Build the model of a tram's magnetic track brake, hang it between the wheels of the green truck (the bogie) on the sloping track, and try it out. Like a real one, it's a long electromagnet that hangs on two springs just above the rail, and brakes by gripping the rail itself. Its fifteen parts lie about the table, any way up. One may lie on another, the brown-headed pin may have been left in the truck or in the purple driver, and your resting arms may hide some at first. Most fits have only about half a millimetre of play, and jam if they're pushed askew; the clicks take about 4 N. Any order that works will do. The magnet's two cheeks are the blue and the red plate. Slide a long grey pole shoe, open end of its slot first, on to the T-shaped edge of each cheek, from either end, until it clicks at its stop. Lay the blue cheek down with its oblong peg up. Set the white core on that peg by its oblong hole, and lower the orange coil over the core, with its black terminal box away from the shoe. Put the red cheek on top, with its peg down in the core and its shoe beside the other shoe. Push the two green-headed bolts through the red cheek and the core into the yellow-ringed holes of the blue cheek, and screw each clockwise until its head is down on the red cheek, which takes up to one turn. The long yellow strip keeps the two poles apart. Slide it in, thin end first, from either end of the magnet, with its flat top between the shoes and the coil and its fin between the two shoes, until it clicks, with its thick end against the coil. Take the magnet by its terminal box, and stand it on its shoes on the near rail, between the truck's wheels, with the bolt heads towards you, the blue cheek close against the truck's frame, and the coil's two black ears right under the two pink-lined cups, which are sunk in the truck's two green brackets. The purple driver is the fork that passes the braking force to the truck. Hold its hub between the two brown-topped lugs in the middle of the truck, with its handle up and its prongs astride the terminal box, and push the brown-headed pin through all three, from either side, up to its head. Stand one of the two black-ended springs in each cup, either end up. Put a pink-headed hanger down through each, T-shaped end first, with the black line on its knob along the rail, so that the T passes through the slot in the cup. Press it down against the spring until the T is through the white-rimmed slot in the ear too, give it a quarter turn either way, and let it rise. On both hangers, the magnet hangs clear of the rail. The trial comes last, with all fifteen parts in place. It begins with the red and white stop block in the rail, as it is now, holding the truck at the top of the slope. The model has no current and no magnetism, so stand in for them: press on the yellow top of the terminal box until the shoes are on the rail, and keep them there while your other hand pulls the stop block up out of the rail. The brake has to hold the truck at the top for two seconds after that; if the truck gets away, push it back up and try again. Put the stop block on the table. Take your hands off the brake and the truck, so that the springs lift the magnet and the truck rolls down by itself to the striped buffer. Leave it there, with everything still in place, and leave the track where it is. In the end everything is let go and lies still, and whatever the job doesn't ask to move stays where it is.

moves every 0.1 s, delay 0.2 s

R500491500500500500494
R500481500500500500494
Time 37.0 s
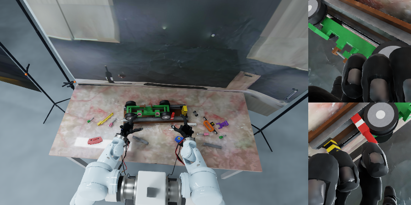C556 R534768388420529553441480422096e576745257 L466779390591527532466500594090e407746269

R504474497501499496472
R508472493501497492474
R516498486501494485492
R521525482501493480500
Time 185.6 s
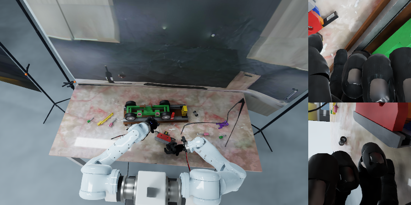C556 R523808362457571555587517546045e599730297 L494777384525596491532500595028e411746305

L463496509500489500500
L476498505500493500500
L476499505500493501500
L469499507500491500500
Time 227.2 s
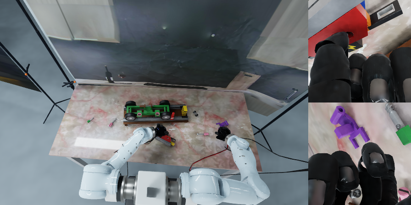C556 R625804382524597509535500406030e612716280 L515801379544586474553498585000e426751300

R503510502 L496507496
R501505501 L496507496
L496508496
L496508496
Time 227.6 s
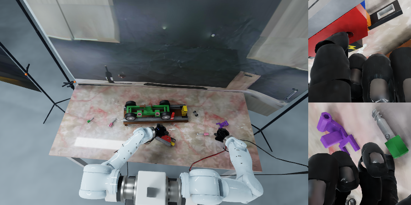C556 R626811383524597509534500406030e609721283 L515801379544586474553498585000e426751300

R501501500500500500468 L496508496
R501501500500500500468 L496509496
R500500500500501500487 L496509496
R500499500500500500487 L496509496
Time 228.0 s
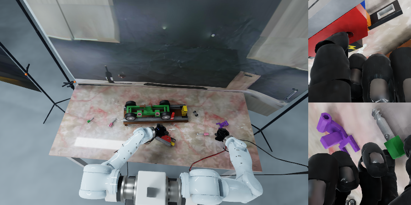C556 R626811383524597509534500406016e608721283 L515801379544586474553498585000e426751300

R500499500500500500487 L496508496
R501495500 L496508496
R501491500 L496507496
R501482501 L496507496
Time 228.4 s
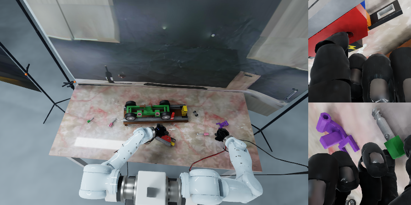C556 R626811382524597508533500406016e609721283 L515801379544586474553498585000e426751300

R500475501 L496507496
R500478501 L496507496
R500484500 L496507496
R500493499 L496508496
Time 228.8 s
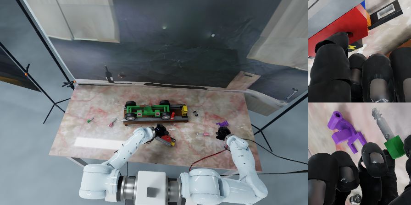C556 R626804383524597508533500406016e611717280 L515801379544586474553498585000e426751300

R501497501 L496508496
L496508496
L496508496
L496509496
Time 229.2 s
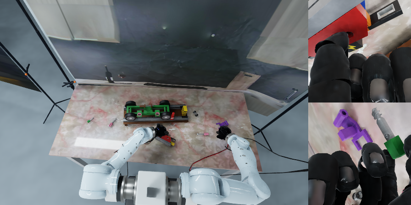C556 R626801383524597508533500406016e612714279 L516801379544586474553498585000e426751300

L496509496
L496509496
L496508496
R489497499500501505490 L496498496
R479495498499501509490 L496488496
R466493497497501514490 L499476486500506501500
R457491496496501517490 L502468477501512500500
R450489496496501520490 L504477462501518500500
R446489495496502522490 L506486451501522500500
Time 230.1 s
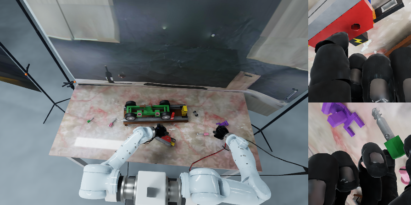C556 R615799382508600505531502405016e612714278 L515794374541586470558501581000e424751299

R445489495496502522490 L505493453500520500500
R445489495496502521490 L504495462500517500500
R445489496496502521490 L502497473500512501500
R444489495496501522490 L501498481500508501500
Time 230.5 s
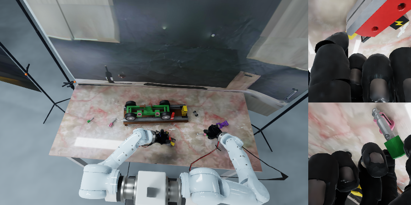C556 R593794381476597500526506404016e611717276 L517788357532586460578500562000e419750298

R445489495496501522490 L500498490501504500500
R445489495496502522490 L499499496
R445489494495502522490
R444490493495502522490 Le495497505
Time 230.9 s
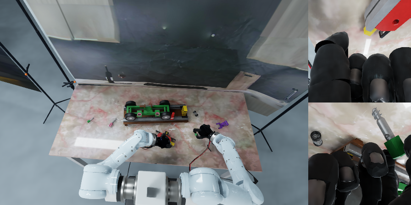C556 R570790379446584496521509403016e607723275 L518787350527587458584500554000e417750298

R444490494496502522490 Le495497506
R444491494495502523490
R444491494495502523490
R444490494496502522490
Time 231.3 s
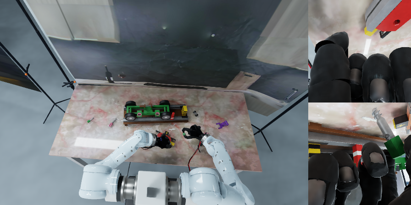C556 R547785378421561494514509401016e599732273 L518788350527587458584500554000e416749299

R452492495496501519490
R460494496497501516490
R477503498498501509490
R489511498499500504490
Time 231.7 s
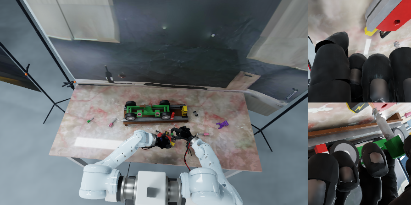C556 R526782376407535494509507401016e590740273 L518787350527587458584500554000e416749299

R497508500
R499502500
hold
hold
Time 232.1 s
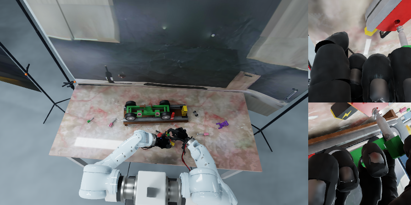C556 R521784376405529494509506401016e586743273 L518787350527587458584500554000e416749299

R500502500500501500490
R500504501499502499490
R499506500499502498490
R499505499499501498490
R499504499
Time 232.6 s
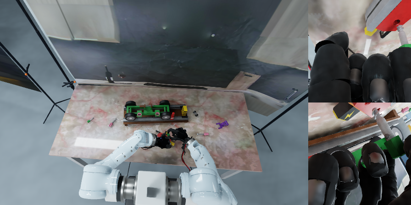C556 R521785376405530495507506400016e586743273 L518787350527587458584500554000e416749299

R499505499
R499506499
R500505500
R500505500
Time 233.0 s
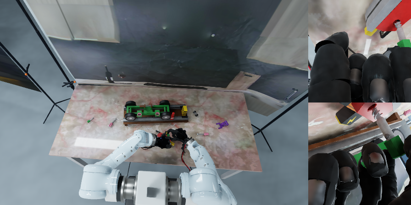C556 R521787376405531495506505400016e585744273 L518787350527587458584500554000e416749299

R500505500
R499507500500504499490
R500509499500508499490
R500509498499509500490
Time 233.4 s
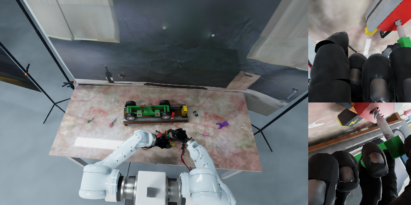C556 R521788377405531497505506400016e584744273 L518787350527587458584500554000e416749299

R500506499500510500490
R500506499500510500490
R499506499500509501490
R500507499500509500490
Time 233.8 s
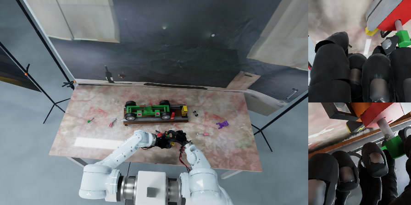C556 R521791377406532510492506400016e581745268 L518787350527587458584500554000e416749299

R500507499500509500490
R500506499500510500490
R500506499499510500490
R500506499499509501490
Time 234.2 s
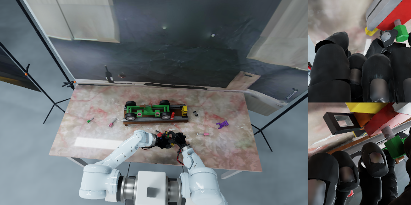C556 R521794377408532522478506403016e576747264 L518787350527587458584500554000e416749299

R500507500500509500490
R500505499500506500490
R500503498
R501503498
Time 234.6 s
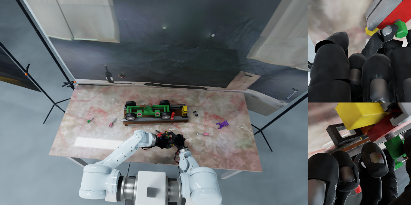C556 R521796377411531534466506406016e572748261 L518787350527587458584500554000e416749299

R501503498
R501503498
R500503499
R500502499
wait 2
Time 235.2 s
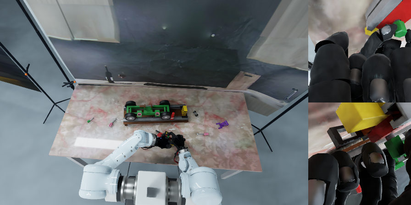C556 R521796377412531535465506406016e571748260 L518787350527587458584500554000e416749300

L498501505504504500500
L496502509508507499500
L492505514513511499500
L490507517516514498500
L488507520518516498500e479482526
L486508521520517498500e477478530
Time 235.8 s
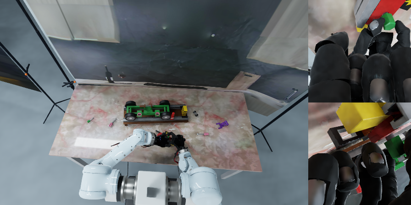C556 R521796377412531535465505406016e571748260 L516788354525592469590489542000e413747303

L485509523521517499500
L486509522520517499500
L487507522520517498500
L486508523520517498500
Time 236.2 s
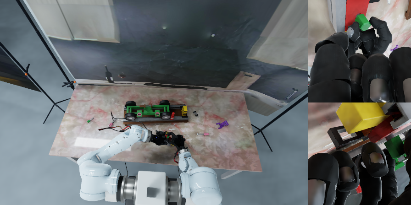C556 R521796377412531535465505406016e571748260 L512790363525596491596476512000e406739313

L486508523521517499500
L486508524521517499500
L487508523520517498500
L487508524520517498500
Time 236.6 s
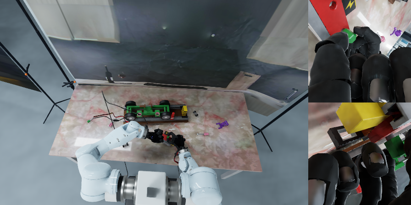C556 R521796377412531535465505406016e571748260 L508792372531594515594472478000e404733322

L490512520516514498500
L492516516513510499500
L496518508506505500500
L499517502
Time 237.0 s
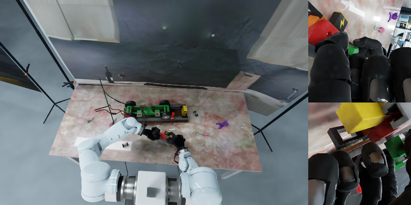C556 R521796377412531535465505406016e571748260 L503796381541586531584478451000e406730327

L500510500
L500505499
hold
hold
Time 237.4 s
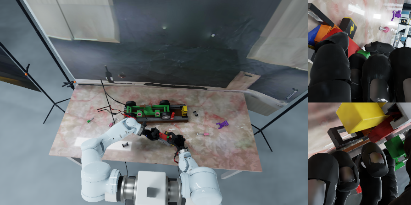C556 R521796377412531535465505406016e571748260 L503800382542585533583479448000e409730329

hold
L501503499
L501506499
L500507499
L500507500
L500505500
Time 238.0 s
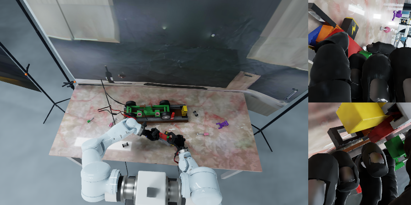C556 R521796377412531535465505406016e571748260 L503802382542585533583479448000e410731329

L500504500
L500504499
L500504499
L499503499
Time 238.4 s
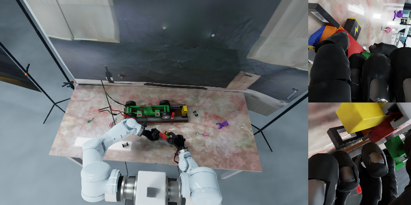C556 R521796377412531535465505406016e571748260 L503803382542585533583479448000e411731329

L499503499
L499503499
L499503499
L499503499
L499502499
L499502499
L499502499
L499503499
L499503499
L499503499
L499503499
L499503499
L499503499
R500501500500500500518 L499503499
R500501500500500500518 L499504499
R500501500500500500511 L499504499
R500496502 L499504499
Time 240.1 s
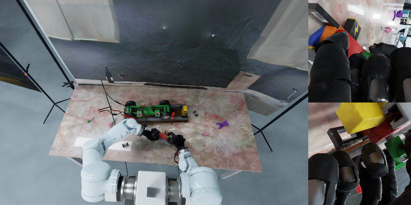C556 R521797376412532535465505406022e571748260 L503803382542585533583479448000e411731329

R499496502 L499503499
R499496502 L499503499
R500496502 L499502499
R500495502505492495500 L499502499
R500494502509485490500 L499502499
R503492504514477485500 L499502499
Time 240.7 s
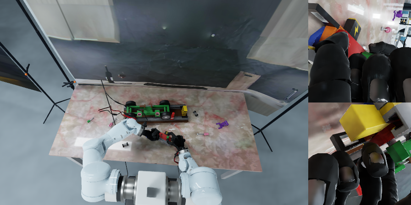C556 R521798376411533533468506406028e572747261 L503803382542585533583479448000e411731329

R501491502517470481500 L499502499
R503492504519467478500 L499502499
R502494504519466478500 L499503499
R502495505519465478500 L499503499
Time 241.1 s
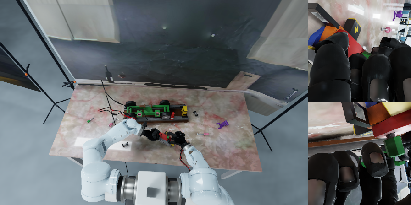C556 R521796375415552507508528404028e583744273 L503803382542585533583479448000e411731329

R501495505519465478500 L499503499
R501495505519465478500 L499503499
R500495504519465478500 L499503499
R500495504519465478500 L499503499
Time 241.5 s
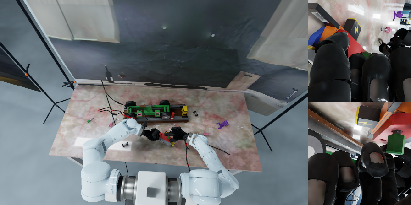C556 R521796375440579486565537433028e591738292 L503803382542585533583479448000e411731329

R499496503519465478500 L499503499
R499498502517468480500 L499502499
R497499501514472482500 L499502499
R497500500511478487500 L499501499
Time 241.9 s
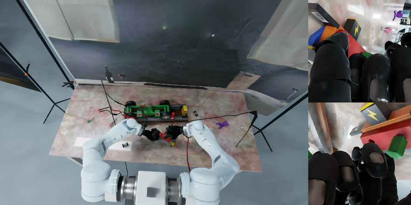C556 R522797375479597489597519484028e592730310 L503803382542585533583479448000e411731329

R497499500508483491500 L499501499
R498499500504492495500e499490512 L499501499
R496497500e501494506 L499502499
L499502499
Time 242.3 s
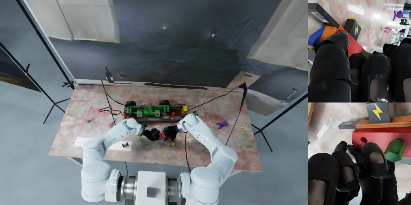C556 R522798375499600500599501513028e591725319 L503803382542585533583479448000e411731329

R500498500 L499502499
R500497501 L499502499
R500497501 L499503499
R500498501 L499503499
R500498500 L499502499
R499498500 L499502499
R499498500 L499502499
R499498500 L499501499
R499498500
R499498500
R499498500
L499501499
L499501499
